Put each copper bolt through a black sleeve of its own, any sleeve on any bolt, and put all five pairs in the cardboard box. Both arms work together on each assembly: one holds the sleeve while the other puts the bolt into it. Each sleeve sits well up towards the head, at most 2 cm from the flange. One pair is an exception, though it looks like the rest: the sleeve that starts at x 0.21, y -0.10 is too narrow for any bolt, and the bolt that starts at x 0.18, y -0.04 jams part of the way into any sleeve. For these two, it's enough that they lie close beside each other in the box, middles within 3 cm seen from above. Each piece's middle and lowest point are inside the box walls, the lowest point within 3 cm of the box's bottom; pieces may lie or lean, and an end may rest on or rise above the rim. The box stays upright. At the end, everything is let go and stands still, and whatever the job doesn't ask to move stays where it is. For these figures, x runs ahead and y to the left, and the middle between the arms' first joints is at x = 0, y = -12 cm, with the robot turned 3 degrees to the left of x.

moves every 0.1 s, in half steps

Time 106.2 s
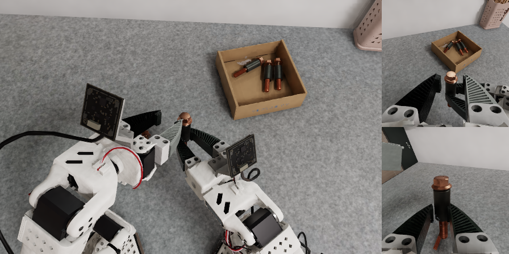C565 R502599295447529580585522548017 L498580293548546575587483454026

R535506536495524481490 L457528502483478515500
R541510543494526477490 L458542507478476519500
R540512541492522477490 L459544509476476517500
R543516542485522477490 L458544507473476516500
R543514542485520477490 L460546505473476514500
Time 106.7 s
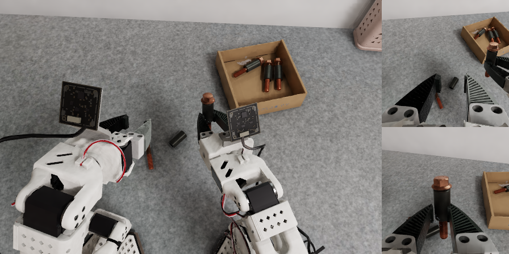C565 R512603305471546584596509528017 L486586295525561576597489478027

R544516546483518478490 L460546505472476512500
R544516546482516480490 L460546505470476511500
R548518545480514479490 L459546503469474509500
R550522546476512480490 L459546501471476508500
R551524548474512482490 L459544503472478506500
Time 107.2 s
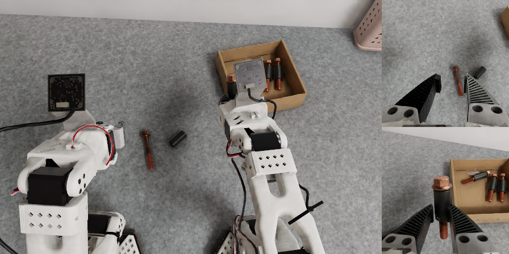C565 R523608316491564577599496515017 L476594297505575566600493501027

R549520549475508484490 L460542505472478504500
R531512531485504490490 L476530503482486501500
R531512531483502490490 L476530503482488501500
R543518542476500488490 L466536505477482500500
R534514534483502492490 L473530501481486499500
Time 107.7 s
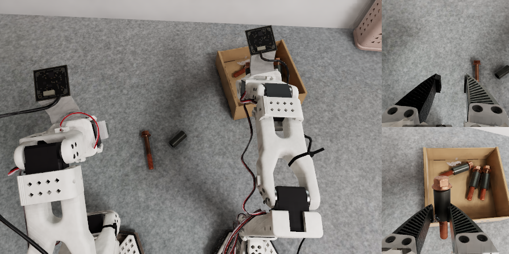C565 R534613325503579561599488512017 L467602299492586551598497519027

R533512535484500494490 L476528503483488499500
R538518539479498491490 L471528506481486499500
R539518537481498493490 L472526504483488499500
R522518527491498496490 L478520504487490499500
R514520521 L482518503489494499500
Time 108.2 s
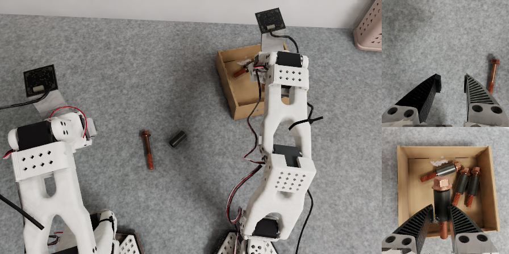C565 R541618334506587548598486514017 L460609300489593535595499531027

R510524514498498499490 L484512502491494498500
R507518510 L487508504496496499500
R507514509498498499490 L489506505498496501500
R507514509 L491506505498498499500
R507512509 L493506504498498499500
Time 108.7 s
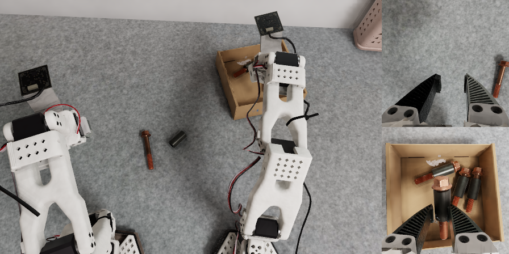C565 R543623336506588547598485514017 L457611300489595529593500536027

R507512509 L493504504498498499500
R506514507498498499490 L490504503498498499500
R505510505 L495502504
R502504501
hold
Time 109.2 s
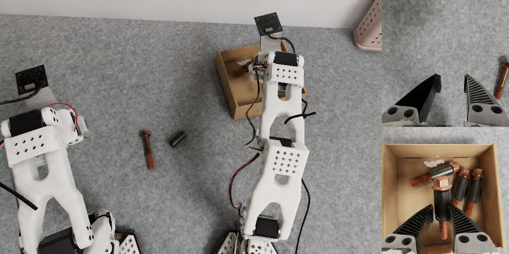C565 R543625338506588546598485514017 L456612300489596527593500537027

hold
hold
hold
hold
hold
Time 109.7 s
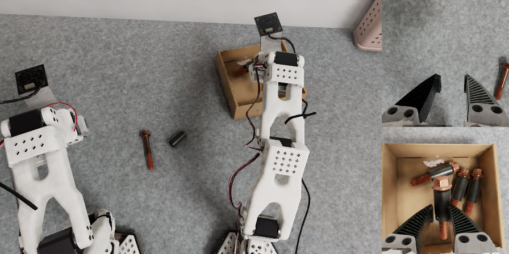C565 R544625338507588546598485515017 L456612300489596527593500537027

hold
R502516499496500501490
R504528499
R504528499496500501490
R502522499
R501512502
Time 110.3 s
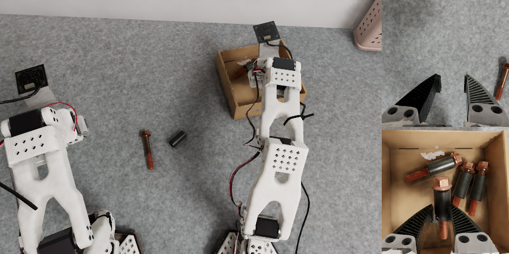C565 R544630337506590543598486515017 L456612300489595527593500537027

R500512500498500501490
R500514500
R501512502
R501512504
R501512502
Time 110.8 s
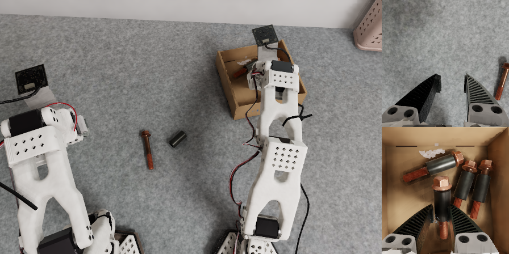C565 R544632337506590543598486515017 L456612301489595527593500537027

R500508500
hold
hold
hold
hold
R500500500502500499514
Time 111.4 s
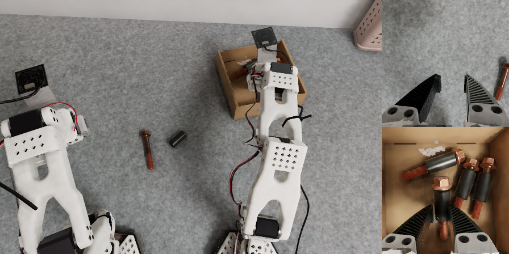C565 R544634337506590543598486515018 L456612301489595528593500537027

R500500500500500500513
R498498501500500500511
R498504499
hold
hold
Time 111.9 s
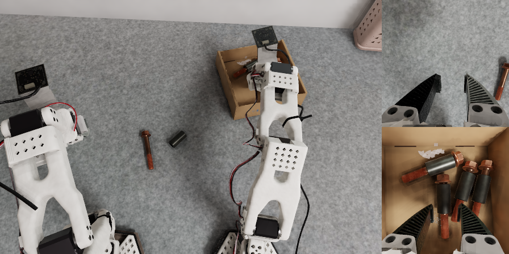C565 R544633338507590544598486515029 L456612301489595528593500537027

hold
R493480496500498500500
R485456492500496500500
R484442486499490498500
R481446476495484495500
R475466478494476493500
